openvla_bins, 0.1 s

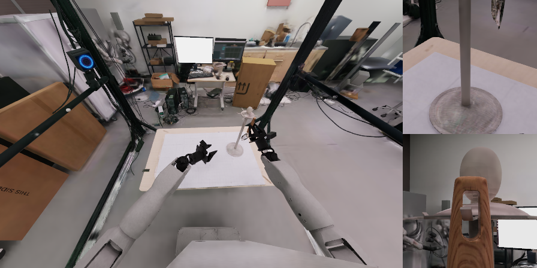R 303 -52 675, -41 -90 11, 87 -36 33, 23. L 70 91 696, 81 -31 50, 57 62 -53, 53. Base. Camera 825, 0 -65 -76

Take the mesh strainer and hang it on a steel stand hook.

128 128 129 128 128 129 0 128 128 128 128 128 128 152 128 128 128
